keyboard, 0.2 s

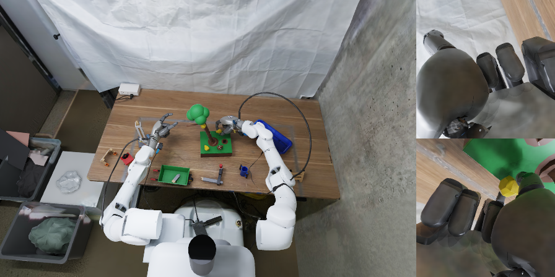R 89 1221 784, -36 93 -9, 31 2 -95, 26, tips -29 -149 234, -27 -183 235, -7 -141 131, 15 -145 126, 32 -145 125. L -173 1099 778, 92 -4 38, -33 42 84, 95, tips -60 109 237, -62 219 236, -17 134 146, 1 139 144, 16 149 121. Camera 1299, 2 86 51, 100 -2 0

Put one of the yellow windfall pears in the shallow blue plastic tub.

R> d16 r19 w1 i1 e3 j1 x8
